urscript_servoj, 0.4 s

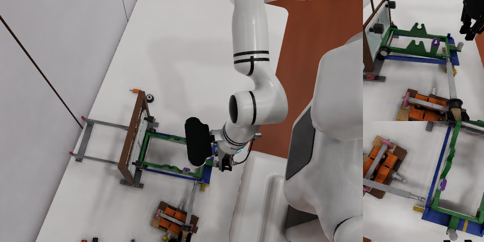R joints 95 103 19 95 76 -66 -90, 204 3 95, 7 1 -100, 38 -92 2, 21. L joints -11 -76 -61 -62 -120 73 287, 235 209 70, 0 -75 -66, -99 -8 9, 13. Camera 227 260 949, 11 -36 -93, -96 -29 0
servoj([1.6605, 1.7942, 0.3399, 1.6618, 1.3325, -1.1510, -1.5645]) # right
rq_move(167) # right
servoj([-0.1993, -1.3323, -1.0636, -1.0818, -2.0873, 1.2680, 5.0154]) # left
rq_move(202) # left

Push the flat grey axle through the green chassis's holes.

servoj([1.6276, 1.8411, 0.2992, 1.5879, 1.3001, -1.1111, -1.6000]) # right
rq_move(164) # right
rq_move(255) # left
